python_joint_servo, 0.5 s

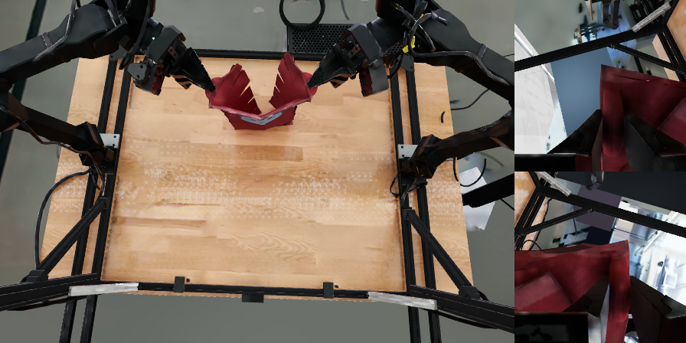R joints -31 79 82 -24 -66 -125, 40 -92 420, -59 80 -14, -30 -5 95, 12. L joints 30 78 78 -22 65 124, 33 90 407, -60 -79 -16, 28 -2 -96, 12. Camera -253 -2 913, 25 0 -97, 4 -100 1
right.servo_j([-0.534, 1.372, 1.423, -0.417, -1.154, -2.180])
right.gripper.move(0.012)
left.servo_j([0.517, 1.362, 1.364, -0.382, 1.135, 2.159])
left.gripper.move(0.012)

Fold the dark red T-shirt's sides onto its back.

right.servo_j([-0.469, 1.385, 1.436, -0.519, -1.110, -2.287])
right.gripper.move(0.000)
left.servo_j([0.453, 1.372, 1.369, -0.476, 1.097, 2.269])
left.gripper.move(0.000)
